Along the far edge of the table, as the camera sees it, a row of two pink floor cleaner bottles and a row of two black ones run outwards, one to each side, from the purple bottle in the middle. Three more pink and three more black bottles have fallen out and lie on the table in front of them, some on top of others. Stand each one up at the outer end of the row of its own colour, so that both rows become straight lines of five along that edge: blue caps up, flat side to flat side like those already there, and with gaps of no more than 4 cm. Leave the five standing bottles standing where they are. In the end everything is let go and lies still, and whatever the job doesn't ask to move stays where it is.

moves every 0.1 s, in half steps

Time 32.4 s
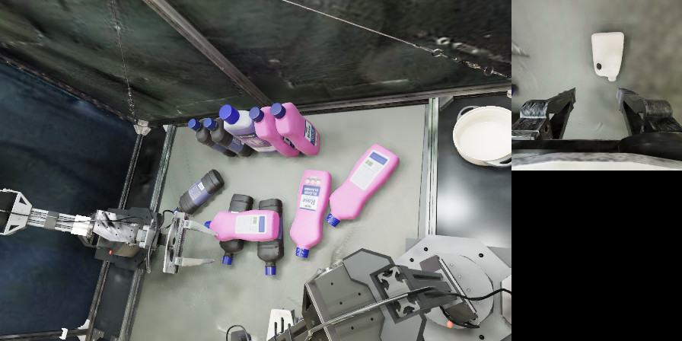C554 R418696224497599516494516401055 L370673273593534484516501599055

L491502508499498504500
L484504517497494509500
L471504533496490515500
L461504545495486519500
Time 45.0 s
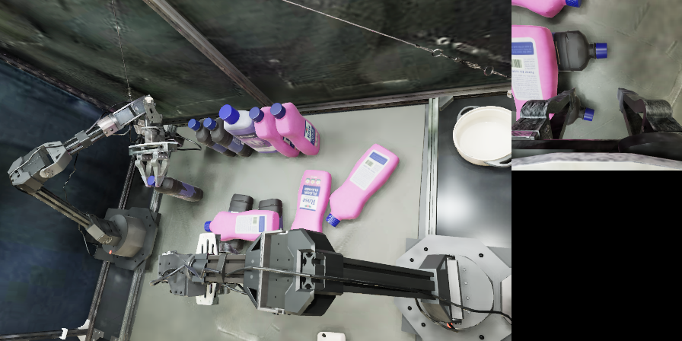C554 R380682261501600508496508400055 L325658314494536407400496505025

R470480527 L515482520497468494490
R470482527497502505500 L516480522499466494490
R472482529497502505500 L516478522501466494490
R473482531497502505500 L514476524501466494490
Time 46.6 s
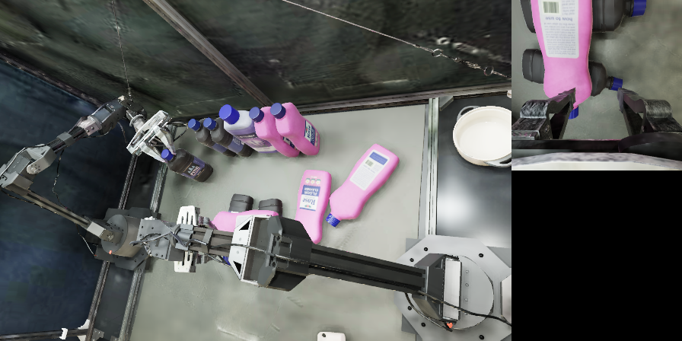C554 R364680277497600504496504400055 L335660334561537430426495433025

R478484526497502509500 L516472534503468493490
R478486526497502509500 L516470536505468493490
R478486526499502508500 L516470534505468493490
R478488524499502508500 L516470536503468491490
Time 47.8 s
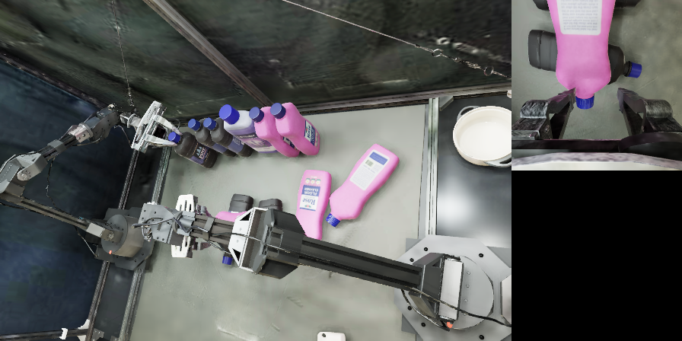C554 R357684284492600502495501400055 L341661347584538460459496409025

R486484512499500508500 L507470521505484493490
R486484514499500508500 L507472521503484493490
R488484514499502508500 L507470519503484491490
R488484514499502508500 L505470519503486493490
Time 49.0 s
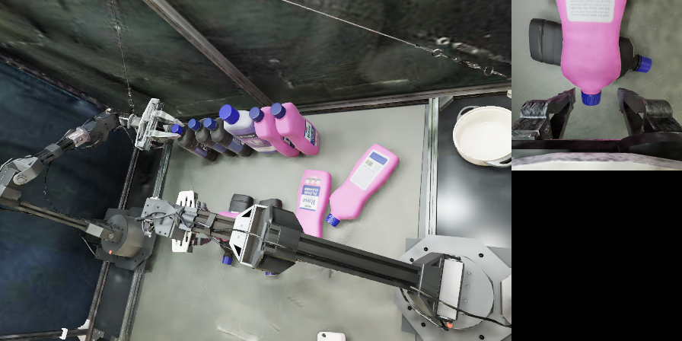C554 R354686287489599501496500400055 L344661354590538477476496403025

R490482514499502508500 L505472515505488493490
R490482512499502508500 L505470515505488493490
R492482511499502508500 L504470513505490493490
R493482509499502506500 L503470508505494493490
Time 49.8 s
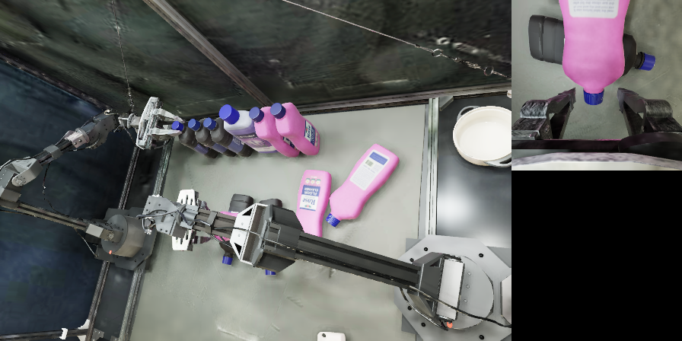C554 R353687288488599500495500400055 L344660356591538482482497402025

R495478507 L502474502503498493490
R497482505 L502480502
R496484503 L502490500
R496484501 L500494500
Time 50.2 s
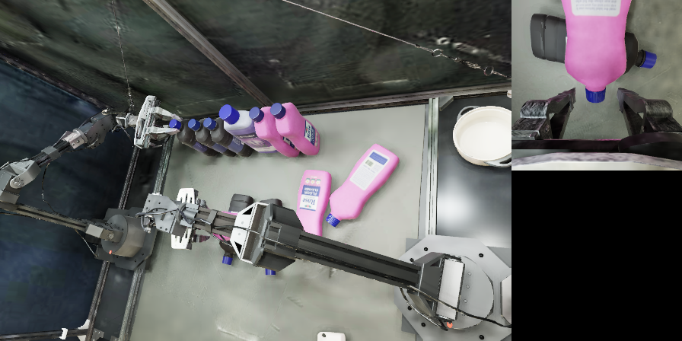C554 R353686289486599500494499400055 L344657356592536483483498402025

R498486500
R500490500
R500494500
hold
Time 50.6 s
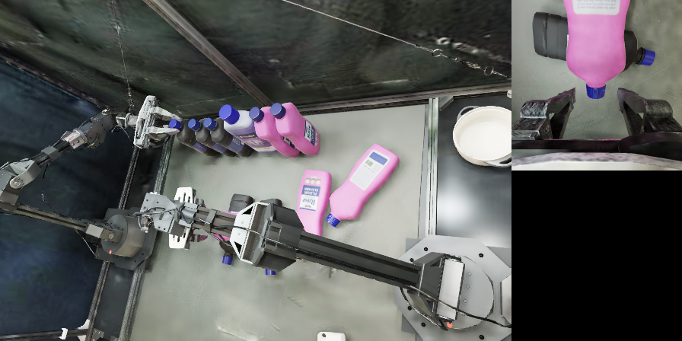C554 R353684289485599500494500400055 L344657356592536483483498402025

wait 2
R498510500 L502500500
R494516499 L504504497500500498490
R496516499 L502504500
R494522499 L502508498500498498490
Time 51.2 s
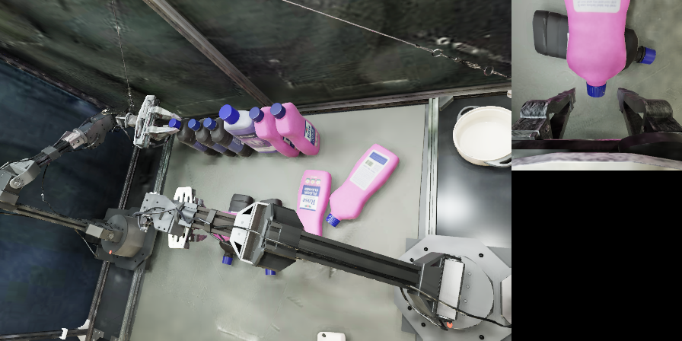C554 R352684289484599501494500400055 L345657356592535484483499401025

R494530499 L501512496
R494534499 L501514496
R496534499 L501512496
R496534499 L501514496
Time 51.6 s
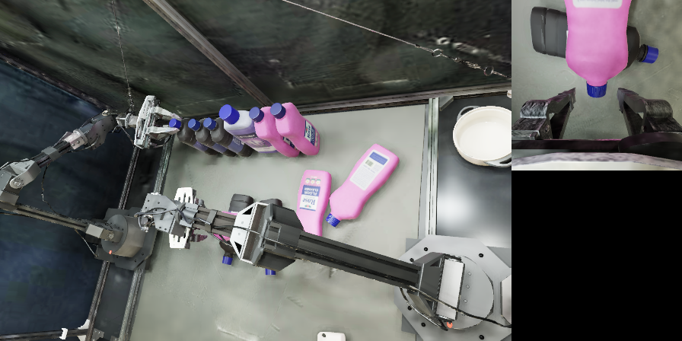C554 R351685290484599501494500400055 L345657356593534485484499401025

R497534496 L501516494498500500490
R497534496500500498500 L501516496
R497534496 L501518496
R502536498 L501518496
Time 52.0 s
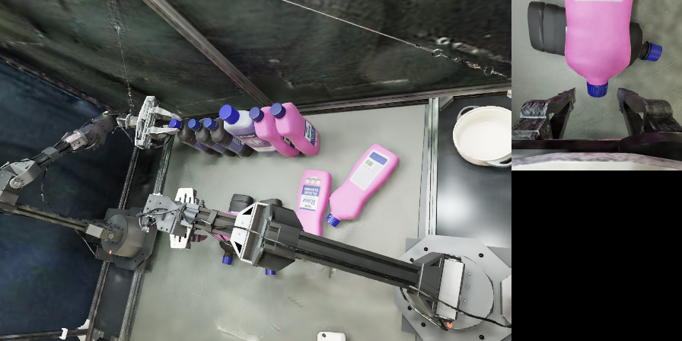C554 R350687290482598501494500400055 L345657356593533485484500401025

R504536497 L501518496
R504538497 L501520496
R504540497 L501522496
R503542495499498494500 L501522496
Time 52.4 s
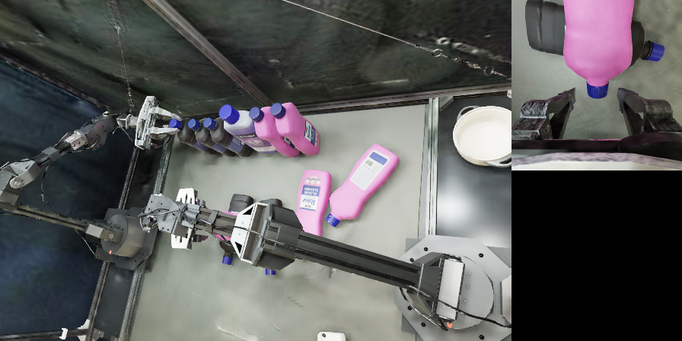C554 R350688290482598501494500400055 L345657356593533485484501401025

R504540497 L501524494
R505544495499500494500 L501524496
R505544495499500494500 L501524496
R505540495499500494500 L501524496
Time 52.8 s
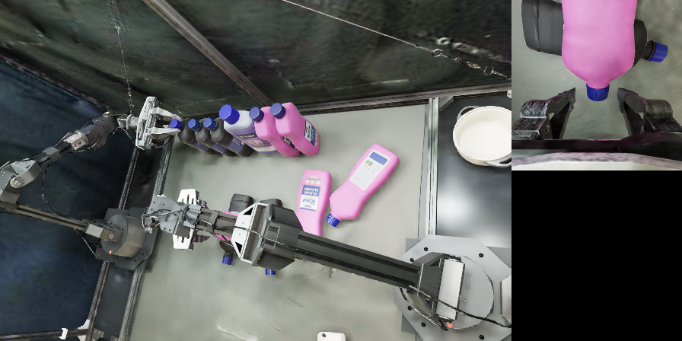C554 R349690290481598502494501400055 L345658356593533485484501401025

R505536495499500492500 L501520496
R505534495499498492500 L501520496
R503530495499498494500 L501520496
R501524496 L501520496
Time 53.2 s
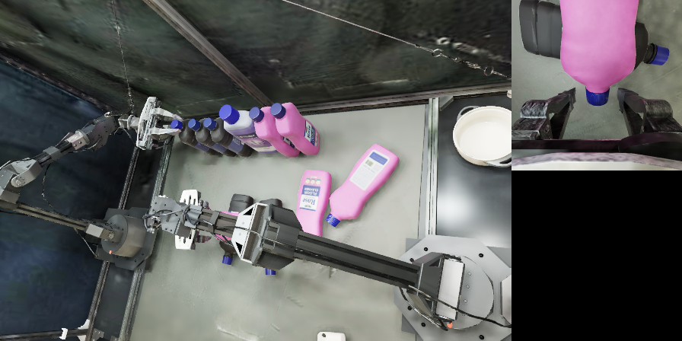C554 R350692290483599501494500400055 L345659356593533485484500401025

R501522496 L501514494
R501518496 L501508496
R500510498 L502504498
R500506498
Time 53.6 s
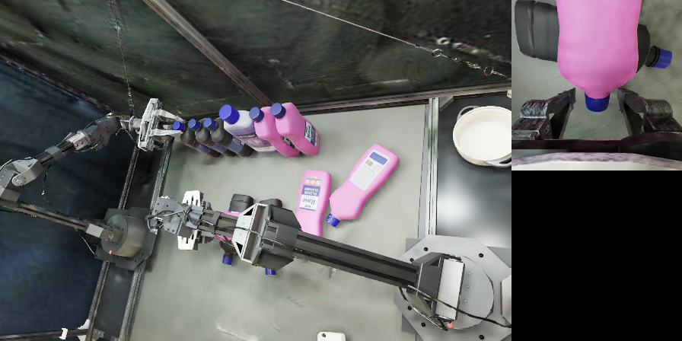C554 R350694290484599501494500400055 L345660356593534485484499401025

hold
hold
hold
R500500498500500500460 L500500502500500498529
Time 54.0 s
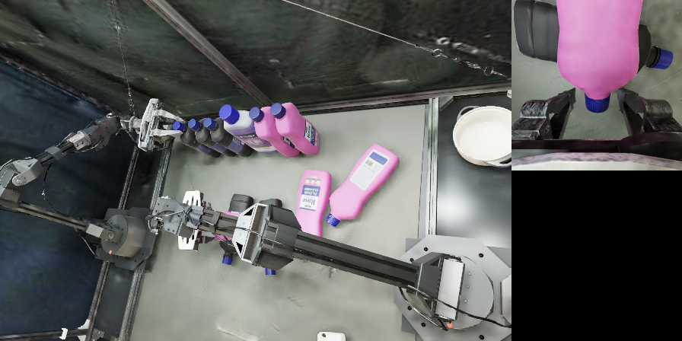C554 R350694290484599501495500400048 L345660356593534485484499401028

R499500496500500500460 L500502500500500498529
R500500498500500500460 L500500500500500498524
R500500502500500500471 L498506498500500502506
R502502502500502500471 L498508498
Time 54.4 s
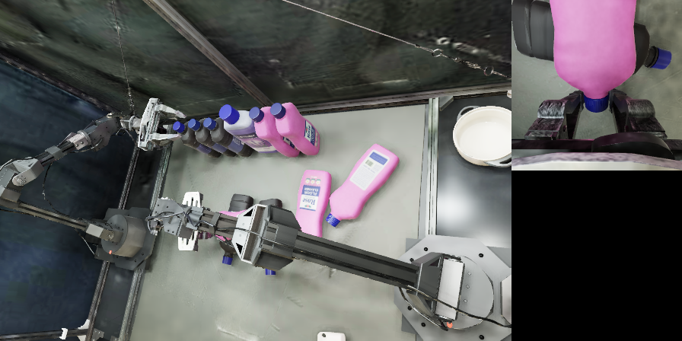C554 R350694289484599501495500400030 L345659356593532485484499401053

R500500502500502500471 L498506498
L498504498
R498488502499502506490 L500498500
R494476503500500512490 L500492500502502502500
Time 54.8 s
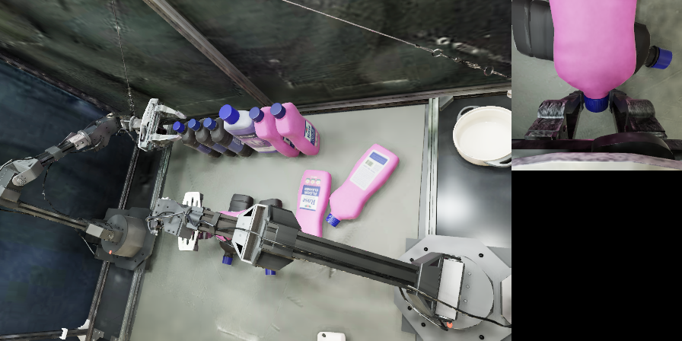C554 R350694289483599501495500400030 L345660356593533484484499401054

R492464501501500518490 L500488502
R490454502502500522490 L502482500506504501500
R490444502502500524490 L504476499509504503500
R490440502500502524490 L504472499511504502500
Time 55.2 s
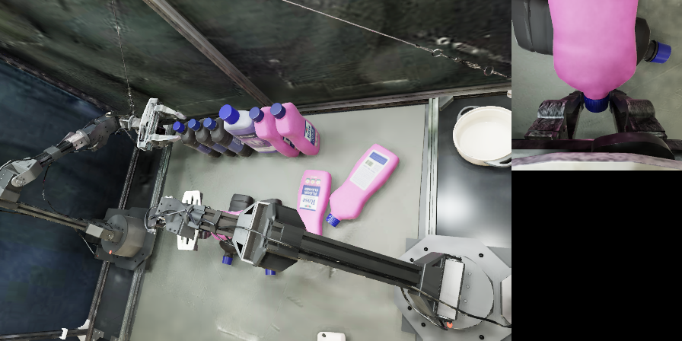C554 R349691289474597501495500400030 L345659355592535483482501402054

R490438504500500524490 L504470499510504500500
R491438506502502524490 L504472499510504500500
R492438503502500526490 L503472495511504502500
R494436503502500526490 L505472493513506504500
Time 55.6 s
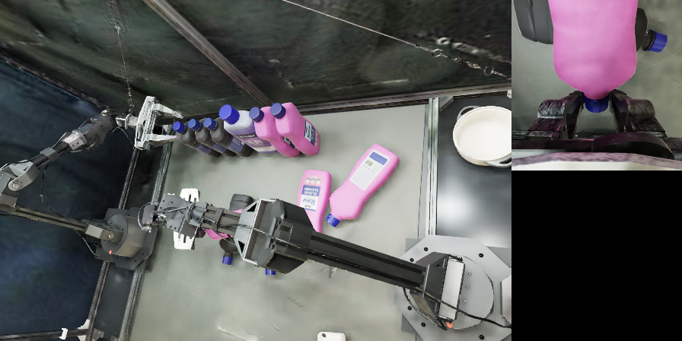C554 R348686289463593502495500400030 L345657354591538483479505402054

R496434503502500526490 L505474491513506504500
R497436505502502526490 L505474491513506504500
R499436504502502526490 L504474489513506504500
R501436504502502526490 L504476485513508506500
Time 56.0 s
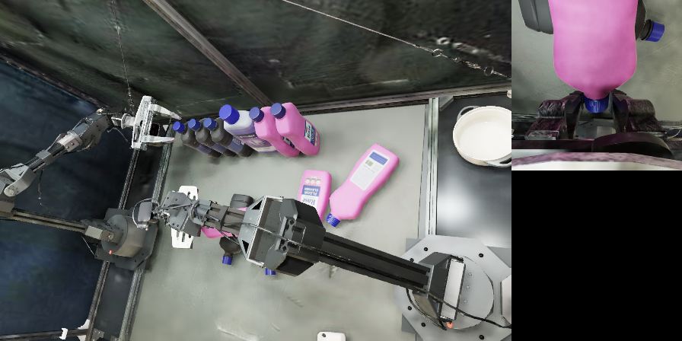C554 R348680289453588502495500400030 L345655352589542481475510404054

R503436504502500526490 L502478486515508506500
R505440503502502526490 L503478483515508506500
R509440505502502526490 L503480483515508506500
R512442502500500526490 L503482481515508506500
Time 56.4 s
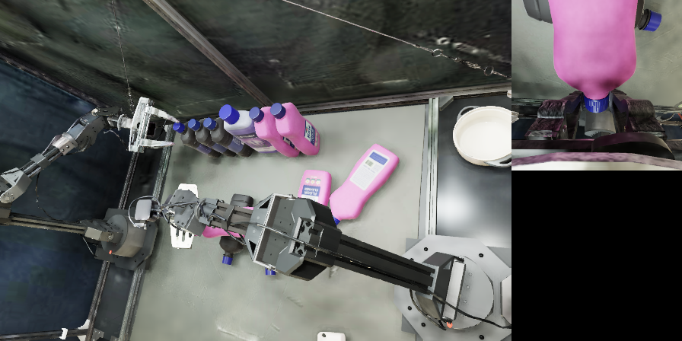C554 R349673289442581503496500400030 L345653348586547479469516406054

R514442502500500526490 L503484479515508506500
R514444502502502526490 L503484479515508506500
R514446502502502524490 L502486477515510506500
R516448501500500524490 L502488477513510508500
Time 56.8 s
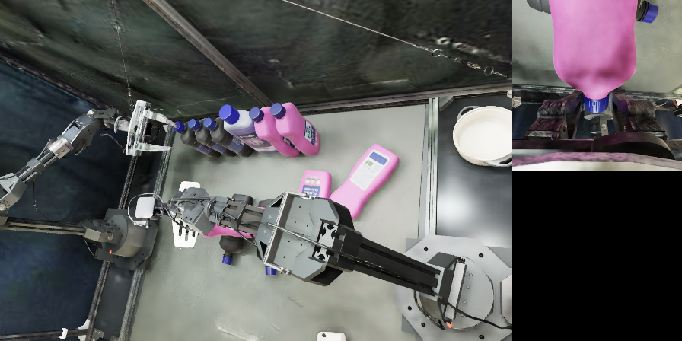C554 R352668288432574502497500400030 L346652344582552478462522410054

R518450501500500524490 L504492475513510508500
R520452501500500522490 L504490475515510508500
R522452500500500522490 L504490477515508508500
R522454500500500522490 L502492475513508508500
